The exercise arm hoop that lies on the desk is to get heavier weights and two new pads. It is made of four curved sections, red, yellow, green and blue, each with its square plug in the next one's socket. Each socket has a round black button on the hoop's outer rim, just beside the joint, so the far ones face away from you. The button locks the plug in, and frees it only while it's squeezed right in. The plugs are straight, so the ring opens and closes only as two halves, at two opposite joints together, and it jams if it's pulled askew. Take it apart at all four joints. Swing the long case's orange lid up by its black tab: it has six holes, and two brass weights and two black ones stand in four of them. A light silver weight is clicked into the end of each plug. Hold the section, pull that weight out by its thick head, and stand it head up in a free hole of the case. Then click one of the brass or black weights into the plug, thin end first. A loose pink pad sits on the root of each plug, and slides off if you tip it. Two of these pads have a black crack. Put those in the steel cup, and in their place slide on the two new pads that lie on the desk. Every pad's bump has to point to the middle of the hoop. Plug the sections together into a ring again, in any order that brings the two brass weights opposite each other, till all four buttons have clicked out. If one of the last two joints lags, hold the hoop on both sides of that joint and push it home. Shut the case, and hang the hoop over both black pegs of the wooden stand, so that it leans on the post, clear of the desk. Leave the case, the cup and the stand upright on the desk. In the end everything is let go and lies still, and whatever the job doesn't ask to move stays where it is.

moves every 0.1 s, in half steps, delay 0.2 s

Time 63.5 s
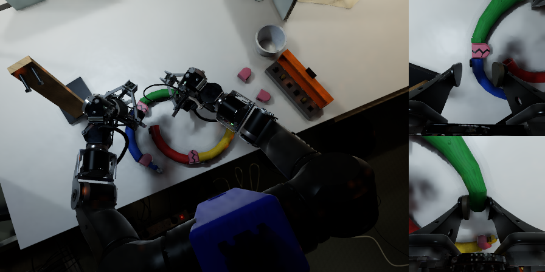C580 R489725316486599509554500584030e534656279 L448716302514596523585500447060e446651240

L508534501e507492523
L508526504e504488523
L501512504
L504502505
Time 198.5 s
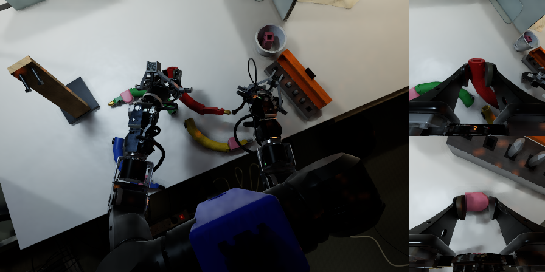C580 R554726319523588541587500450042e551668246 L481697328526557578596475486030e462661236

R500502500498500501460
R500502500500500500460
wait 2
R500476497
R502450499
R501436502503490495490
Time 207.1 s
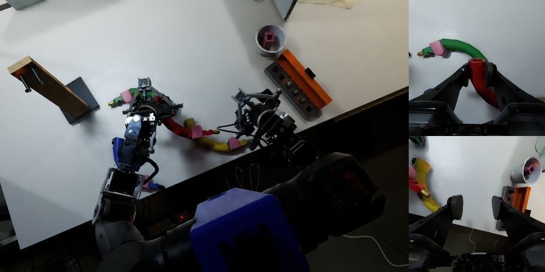C580 R536694304477583550571479567057e582660239 L468705305501587549599492512030e454660228

R562494511490534519500 L440546391473494505490
R546496508492522509500 L440548404474496503490
R523500502495510504500 L458554438483498501490
R514500501 L471562462490496503490
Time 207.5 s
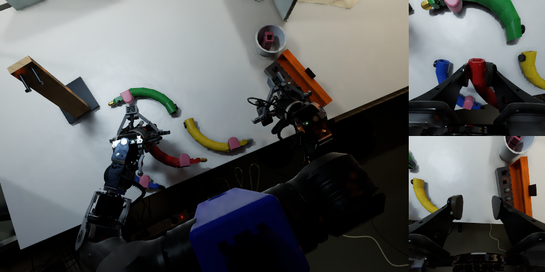C580 R550692307477584549589499545057e585658235 L458713284497595532599498516030e447659216

R506502498 L489556478493496501490e520512493
R504502499 L501546486
R504500499 L506524495
R504502499 L505510496
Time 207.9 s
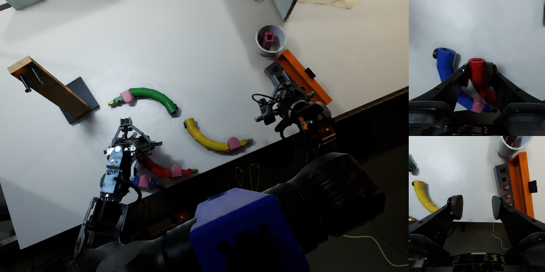C580 R551692307477584549591500542057e586658235 L452723278495597526599501517030e447659213

L500504497
hold
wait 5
L502502499500500500532
L502502499500500500532
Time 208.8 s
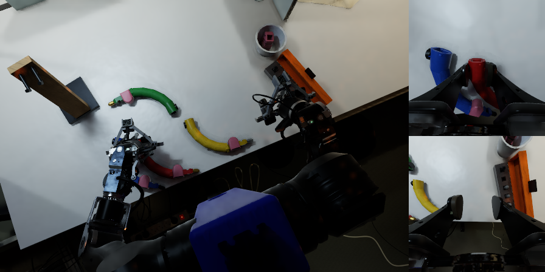C580 R552692307477584549591500542057e586657235 L453725278496597525598500518030e449660213

L502500499500500500526
L499500498500500500508
hold
hold
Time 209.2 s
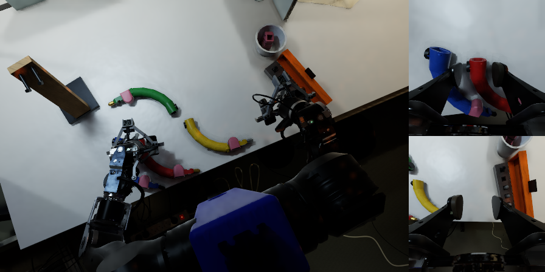C580 R552692307477584549591500542057e586657235 L453725277496597525598500517059e449660213

hold
hold
hold
L500474500
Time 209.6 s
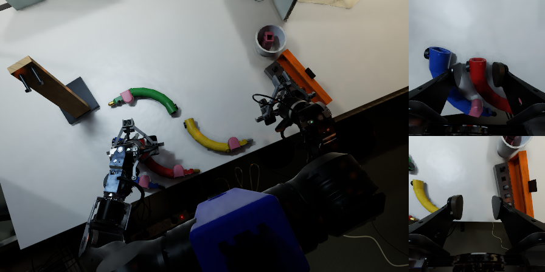C580 R552692307477584549591500542057e586657235 L453725277496597525598500517061e449660213

L501450502
L515444511
L530450520500496503500
L566458538500492506500
L600464554500492503500
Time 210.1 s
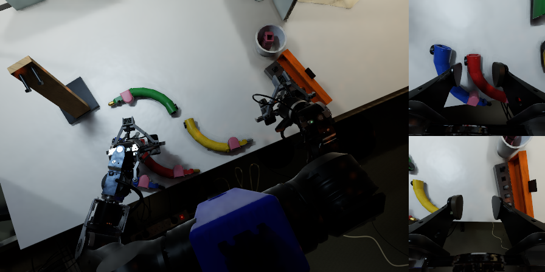C580 R552692307477584549591500542057e586657235 L455718277496597524598500519061e448659213

L629474563503492497500
L631482568506488498500e605530568
L620498558505488496500e615526552
L615510547505486490500
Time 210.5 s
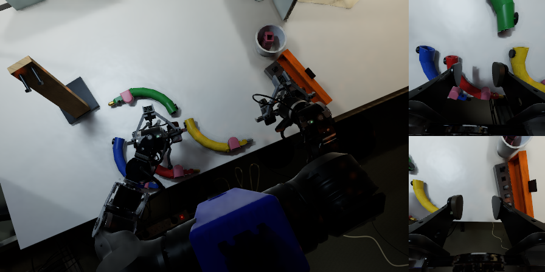C580 R552692307477584549591500542057e586657235 L472713285489597522596505526061e457662223

L583516524502490493500
L554512515502494496500
L525506508e540504501
L508502504e526504497
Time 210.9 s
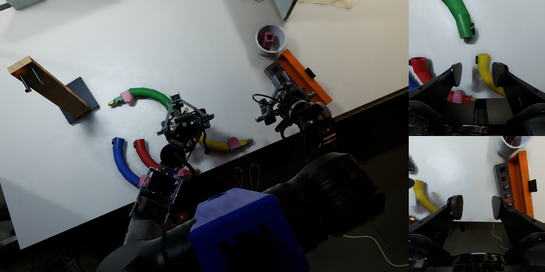C580 R552692307477584549591500542057e586657235 L490714293491597524594500533061e474665230

L507502499
hold
hold
hold
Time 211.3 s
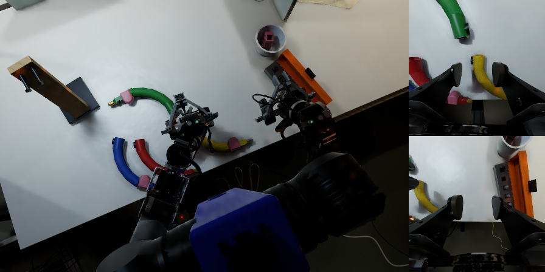C580 R552692307477584549591500542057e586657235 L492715294491596525594500534061e478666230

hold
L500518503500504500500
L501536504500508500500
L500542500
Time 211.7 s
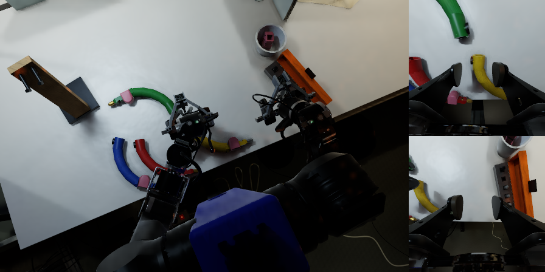C580 R552692307477584549591500542057e586657235 L492715294491596525594500534061e478666230

L502540499
L503532497
L503526497
L503514497
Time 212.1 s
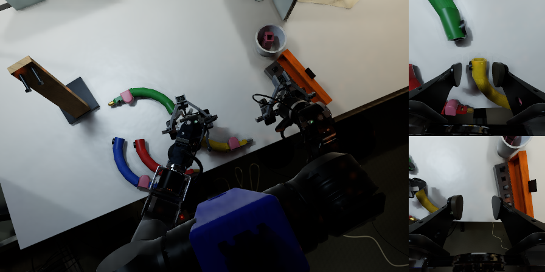C580 R552692307477584549591500542057e586657235 L492722295491596525595501531061e480666231

L502506499
hold
hold
hold
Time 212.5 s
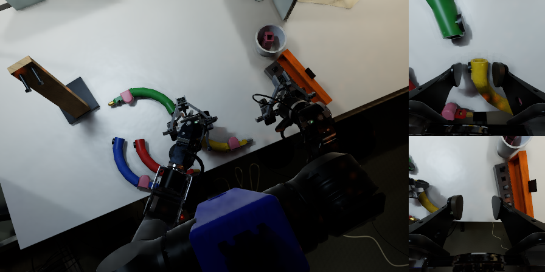C580 R552692307477584549591500542057e586657235 L492725294491597525595501531061e480666231

hold
hold
hold
L501498502500500500460
L503496503500500500460
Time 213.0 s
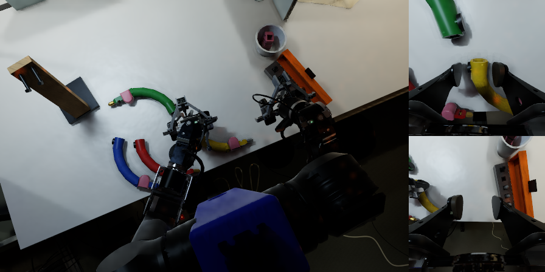C580 R552692307477584549591500542057e586657235 L492725294491597525595501531061e481666231

L501496502500500500460
L500498503500500500470
L498498501500500500470
L498498501500500500470
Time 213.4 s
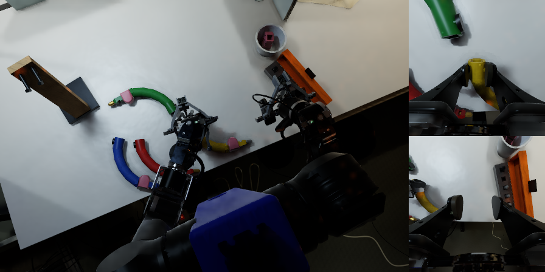C580 R552692307477584549591500542057e586657234 L492725295492597525595500531030e481666231

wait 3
R472496482506496513500 L500472500
R445492463513492525500 L498444501
R409494430519486541500 L488438526518502493490
R386494408521484553500 L474450543531502487490
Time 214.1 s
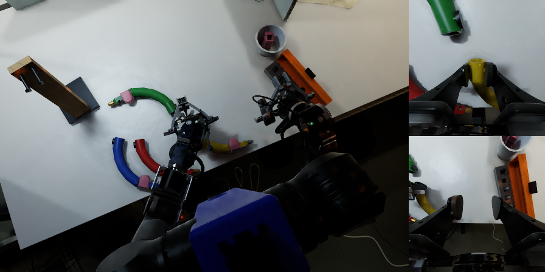C580 R549691306473581552590502543057e585657231 L493722294493597522595500531030e480666230

R386498400518484553500 L452458561546502480490
R396498407516486547500 L444460573558504472490
R426504431509490532500 L437456571561502470490
R450504453504494523500e503486482 L439454567559504468490
